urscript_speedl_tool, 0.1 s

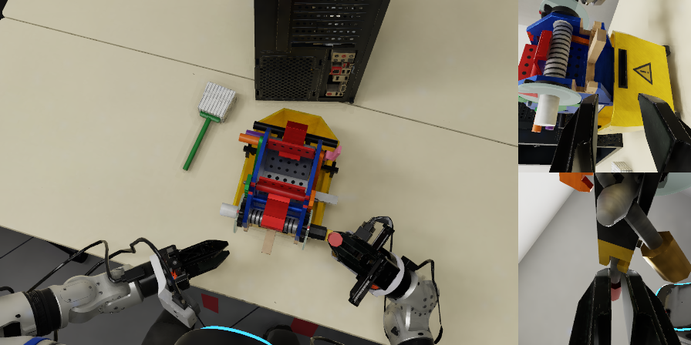R 102 706 148, -72 -60 35, -58 26 -77, 7. L -57 829 158, 92 9 38, 0 97 -22, 30. Camera 942, 0 95 32, 100 0 0

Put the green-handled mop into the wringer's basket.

speedl(in_tool([0.000, 0.000, 0.000, 0.00, 0.00, 0.00]), a=5) # right
rq_move(255) # right
speedl(in_tool([-0.039, 0.035, -0.049, -0.20, -0.36, -0.61]), a=5) # left
rq_move(161) # left
